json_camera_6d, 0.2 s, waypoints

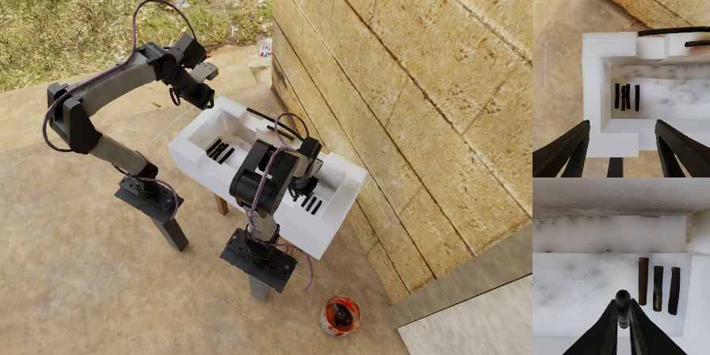R 115 34 1076, 15 30 94, 83 49 -28, 10. L -197 -240 1003, 24 17 95, 82 50 -30, 60. Camera 1401, 0 -52 -85
{"right": {"position": [0.115, 0.034, 1.076], "rotation": [0.542, -0.822, 0.173, 0.827, 0.485, -0.285], "gripper": 0.010}, "left": {"position": [-0.197, -0.240, 1.003], "rotation": [0.525, -0.851, 0.021, 0.816, 0.496, -0.298], "gripper": 0.060}}

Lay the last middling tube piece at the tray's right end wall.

{"right": {"position": [0.121, 0.028, 1.073], "rotation": [0.541, -0.829, 0.143, 0.822, 0.485, -0.298], "gripper": 0.007}, "left": {"position": [-0.197, -0.240, 1.003], "rotation": [0.525, -0.851, 0.022, 0.816, 0.496, -0.297], "gripper": 0.060}}
